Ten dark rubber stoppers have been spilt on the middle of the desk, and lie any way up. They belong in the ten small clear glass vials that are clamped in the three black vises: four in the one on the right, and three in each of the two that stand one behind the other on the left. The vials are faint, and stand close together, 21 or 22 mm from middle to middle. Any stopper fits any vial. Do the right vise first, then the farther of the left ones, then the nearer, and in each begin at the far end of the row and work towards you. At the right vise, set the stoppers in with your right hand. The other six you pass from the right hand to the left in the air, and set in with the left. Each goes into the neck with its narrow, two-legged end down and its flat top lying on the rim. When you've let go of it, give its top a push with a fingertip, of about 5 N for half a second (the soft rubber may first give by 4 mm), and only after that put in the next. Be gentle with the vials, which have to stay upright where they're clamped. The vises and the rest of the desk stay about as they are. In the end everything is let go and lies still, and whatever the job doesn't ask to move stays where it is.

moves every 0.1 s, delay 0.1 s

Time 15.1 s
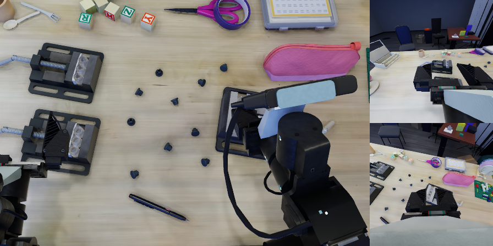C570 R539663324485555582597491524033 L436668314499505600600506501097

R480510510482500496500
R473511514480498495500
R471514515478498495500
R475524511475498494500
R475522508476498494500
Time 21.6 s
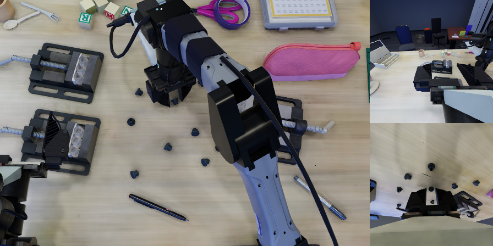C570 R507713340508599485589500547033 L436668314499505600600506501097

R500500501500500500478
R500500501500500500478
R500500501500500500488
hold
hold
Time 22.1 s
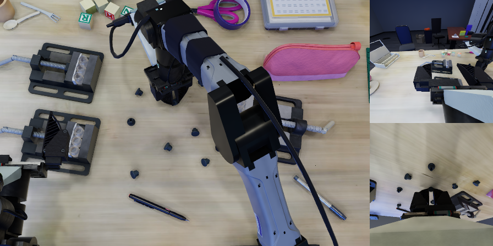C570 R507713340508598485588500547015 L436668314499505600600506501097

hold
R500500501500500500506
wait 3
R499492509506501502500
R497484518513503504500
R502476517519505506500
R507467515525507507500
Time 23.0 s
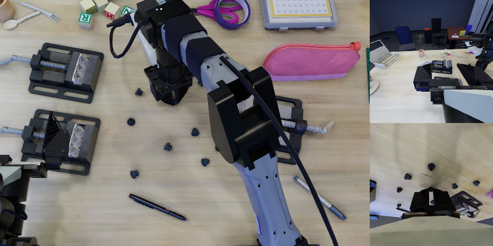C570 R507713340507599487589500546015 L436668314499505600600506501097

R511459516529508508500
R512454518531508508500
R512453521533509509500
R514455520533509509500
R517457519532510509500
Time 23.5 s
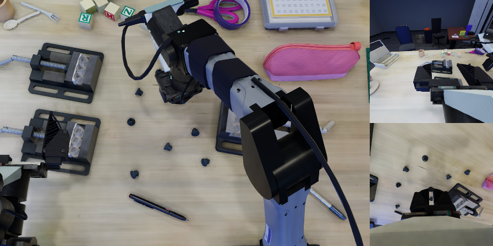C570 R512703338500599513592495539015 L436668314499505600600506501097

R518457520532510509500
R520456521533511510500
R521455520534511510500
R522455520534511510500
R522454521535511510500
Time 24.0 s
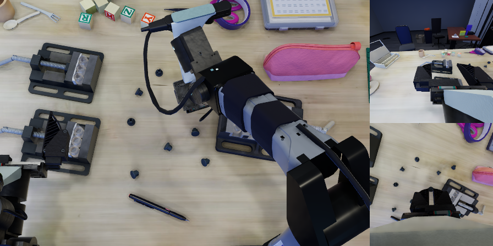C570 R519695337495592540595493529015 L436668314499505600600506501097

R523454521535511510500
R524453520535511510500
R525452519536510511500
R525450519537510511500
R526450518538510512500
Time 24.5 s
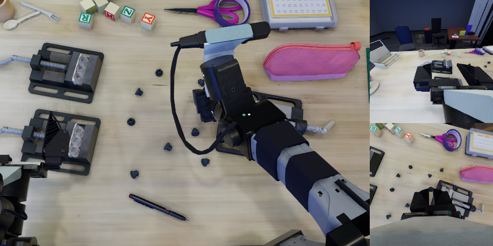C570 R528689337492576565598494518015 L436668314499505600600506501097

R526448518539510512500
R527448517539510511500
R528447515540509511500
R527457513536509509500
R525465510531508507500
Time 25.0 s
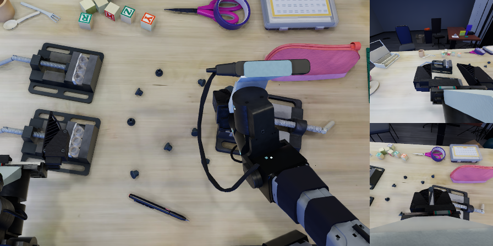C570 R538686338493554584600501507015 L436668314499505600600506501097

R520468508526506505500
R515466509523505504500
R511468508519504503500
R508473507516503502500
R509480504513503501500
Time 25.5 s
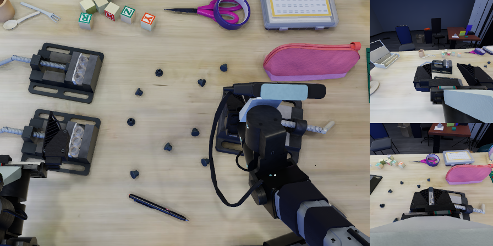C570 R542686338495543590600504504015 L436668314499505600600506501097

R509485503511503501500
R510487502510503501500
R509486503510503501500
R509486503510503501500
R508483503510502501500
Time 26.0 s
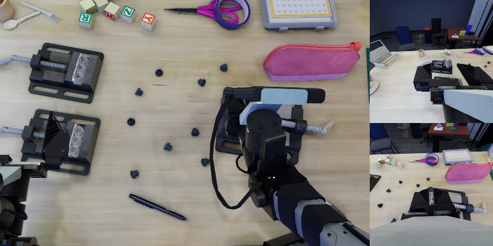C570 R543689338495544590600503503015 L436668314499505600600506501097

R508481503510502501500
R507478504511502501500
R505478504511502501500
R505478504511502501500
R505479503510502501500
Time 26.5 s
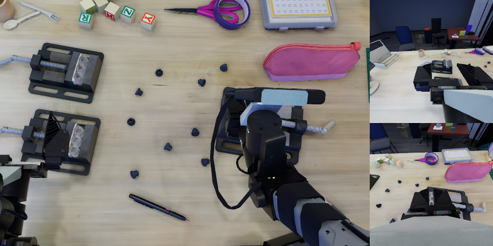C570 R543690338496544590600503503015 L436668314499505600600506501097

R505480504509502501500
R504479504509501501500
R503482504508501501500
R501489503505501501500
R500496501
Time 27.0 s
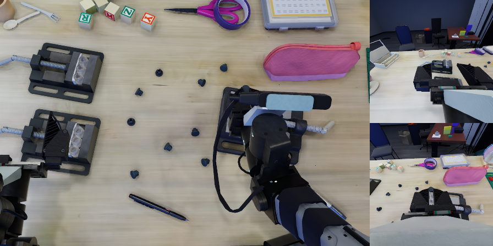C570 R545685339497536593600504502015 L436668314499505600600506501097

hold
hold
R499502499
R499502499
R499502500
R499502500
R499502500
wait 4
R499507499497499499500
R499513498495499499500
R499518498494499498500
R498521498493499498500
R498520498493499498500
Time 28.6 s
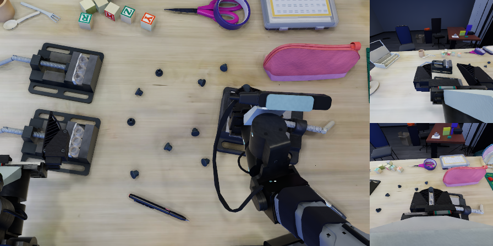C570 R545687339498538592600503501015 L436668314499505600600506501097

R499513498495499499500
R500511498496499499500
R499513498496499499500
R498514498495499499500
R498514498495499499500
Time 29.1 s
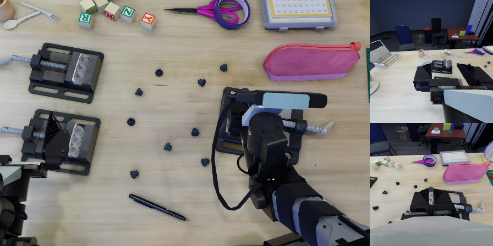C570 R545691338498542591600502501015 L436668314499505600600506501097

R499511499496499499500
R499509499496499499500
R499508499497499499500
R498506499
R498506499
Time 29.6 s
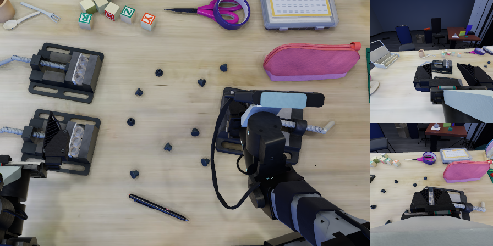C570 R545692338499543590600501501015 L436668314499505600600506501097

R499505499
R499505499
R499505499
R498504499
R499503500
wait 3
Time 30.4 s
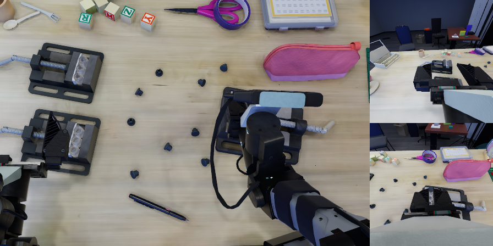C570 R545694338499545589600501501015 L436668314499505600600506501097

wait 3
R499498501
R499500501
R500502500499500500500
R500504500
R500504500499500500500
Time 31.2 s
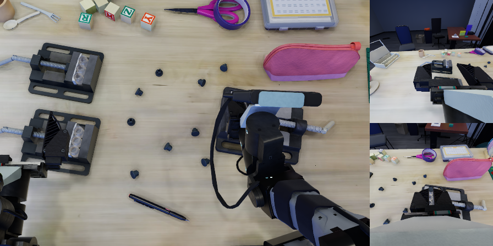C570 R545695338499546589600500501015 L436668314499505600600506501097

R500504500
R500503501499500500500
R500501501
hold
hold
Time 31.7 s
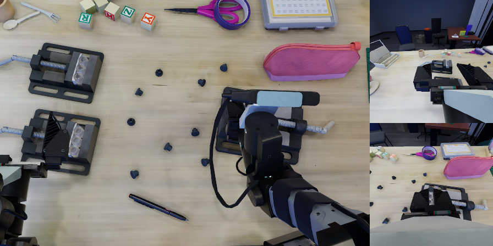C570 R545696337499548588600500501015 L436668314499505600600506501097

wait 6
R500499500501500500518
R500499500501500500518
R500499500501500500511
hold
R500498500
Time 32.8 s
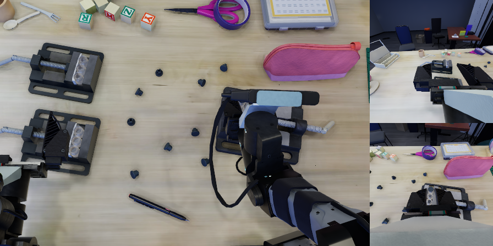C570 R545697337499548588600500501032 L436668314499505600600506501097

hold
R500489502504500501500
R499480503506500502500
R499482503506500502500
R499485502505500501500
R500492501
R500493501
R500493501
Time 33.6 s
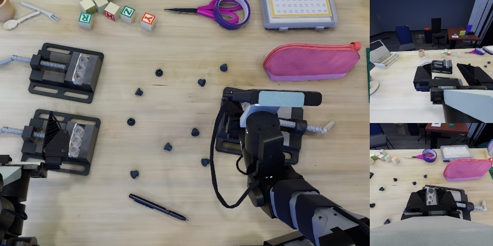C570 R545694338498546589600501501032 L436668314499505600600506501097

R499493501
R499493501
R500493501
R500494501
R500496501
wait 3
R495499500500498500500
R489499501500497500500
R484500501500495500500
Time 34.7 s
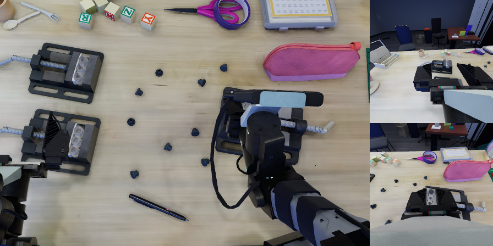C570 R544693338498544590600501502032 L436668314499505600600506501097

R480500502499494500500
R487504503498497499500
R493509503496498499500
R498514502495500498500
R500515501495500498500
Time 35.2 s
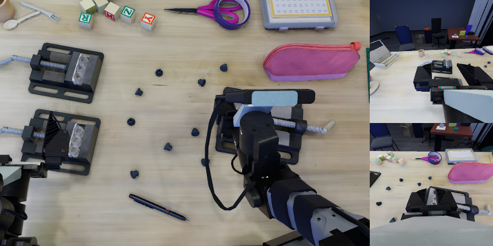C570 R540693338494545589600501506032 L436668314499505600600506501097

R501514500495500498500
R501513499495500498500
R501513498494500498500
R501516497493500498500
R501517496492500498500
R501517496493500498500
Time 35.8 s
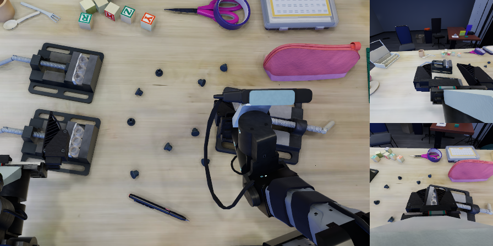C570 R540695338494547588600500507032 L436668314499505600600506501097

R501516496493500498500
R501515496493500498500
R501515497494500498500
R501514497494500498500
R501514497494500498500
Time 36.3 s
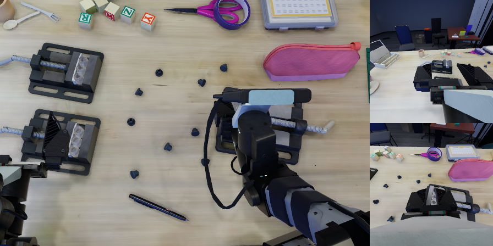C570 R540696338494548588600500507032 L436668314499505600600506501097

R501513496494500499500
R501513496494500499500
R501512496495500499500
R501512496495500499500
R502517493493500498500
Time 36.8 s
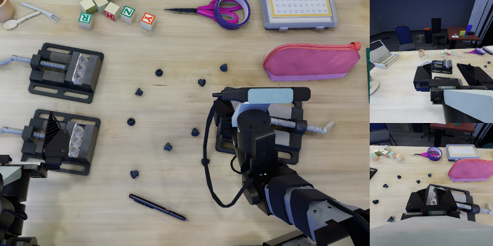C570 R540696338495548588600500507032 L436668314499505600600506501097

R503522490490500497500
R503522490490500497500
R503522490490500497500
R501503497499500500500
R499485505507500503500
R499473506511500504500
R498461507515500506500
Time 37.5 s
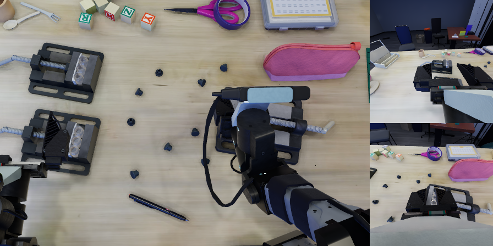C570 R540696338495548588600499506032 L436668314499505600600506501097

R497453506518500506500
R498452503517500506500
R496473493507497500500
R494495482497493494500
R492504477492489488506
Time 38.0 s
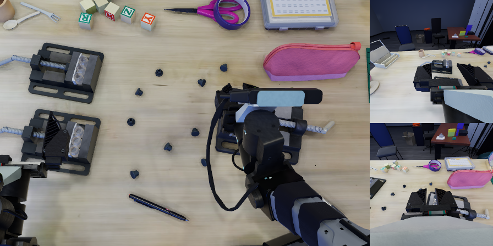C570 R539683339492536593600502508032 L436668314499505600600506501097

R491506476489485484506
R490503478489483482500
R488499480490481481500
R488500479490481480500
R488503478489481480500
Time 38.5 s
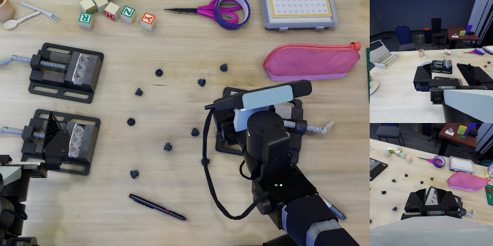C570 R537682332486548586595483525037 L436668314499505600600506501097

R488505477489481480500
R488504477490480480500
R489504477490480480500
R489504477490481480500
R489504477490481480500
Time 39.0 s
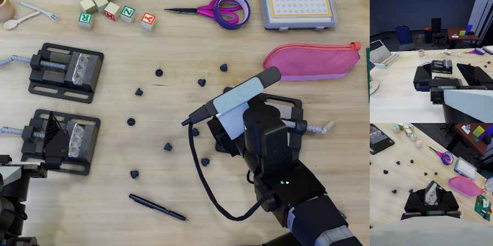C570 R534683326482561577582466546037 L436668314499505600600506501097

R490505478490481480500
R493509479490482480500
R495512479489483479500
R495513479489483479500
R496511480489483478500
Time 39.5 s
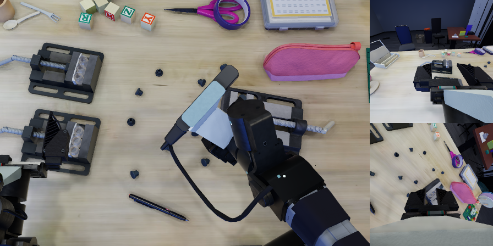C570 R529684320481573565559456567037 L436668314499505600600506501097

R498511481490484478500
R500511481490484478500
R501513481490484478500
R502513482490485478500
R502513483490484477500
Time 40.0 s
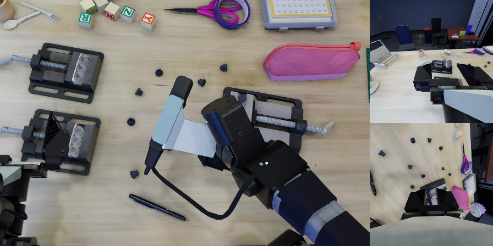C570 R525688313488585551528454584037 L436668314499505600600506501097

R503513483490484477500
R504513484490484477500
R505514484490485477500
R505515485490484477500
R506515485490484476500
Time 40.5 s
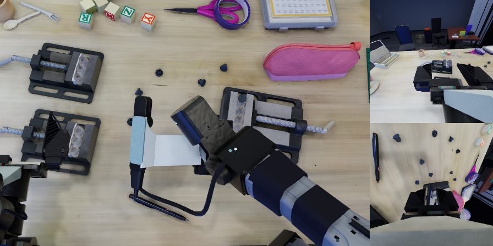C570 R522693309500592540498460592037 L436668314499505600600506501097

R507515486490484476500
R508515486490484476500
R509516488490484476500
R510515489490485477500
R511511490493489482500
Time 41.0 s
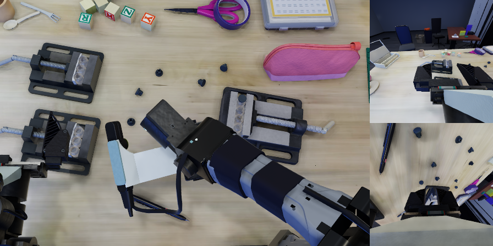C570 R519699307513593533473472592037 L436668314499505600600506501097

R512508491494491485500
R512507491495493487500
R511508492494493487500
R510509492494494487500
R512508491495495488500
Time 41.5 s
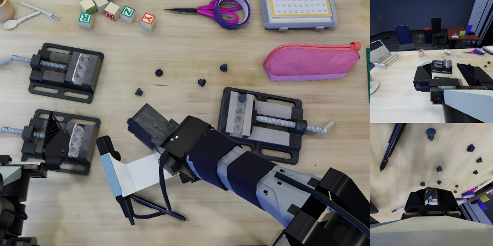C570 R518704306521593530460480589037 L436668314499505600600506501097

R513508491495496489500
R514507490496497490500
R514505491496498491500
R513503491497498492500
R513502492497499492500
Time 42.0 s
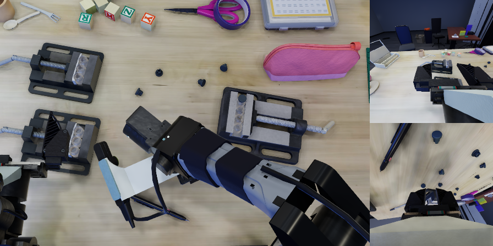C570 R518706306524593529456483588037 L436668314499505600600506501097

R513502492497499492500
R513502492497499493500
R513501492497499493500
R512501492497499494500
R510501493497500495500
